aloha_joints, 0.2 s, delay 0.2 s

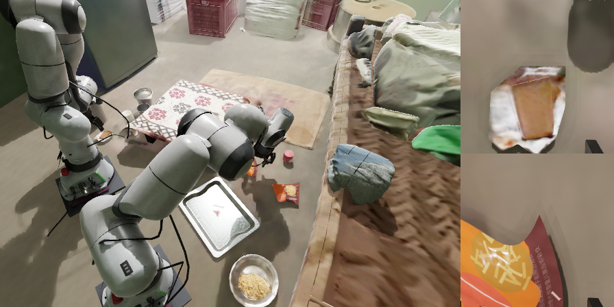R joints 2 57 14 -81 3 126 -36, 641 -78 52, -22 20 -95, 66 -68 -30, 88. L joints 22 18 40 -157 -80 164 110, 100 617 93, 12 5 -99, 46 -89 1, 88. Camera 73 -608 1008, 41 52 -75, 79 -62 0
[0.383, 0.318, 0.698, -2.737, -1.390, 2.862, 1.921, 1.00, 0.027, 0.996, 0.244, -1.409, 0.047, 2.199, -0.636, 0.99]

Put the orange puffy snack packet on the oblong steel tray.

[0.383, 0.318, 0.698, -2.737, -1.390, 2.862, 1.921, 0.99, 0.154, 0.983, 0.160, -1.551, -0.032, 2.454, -0.502, 1.00]
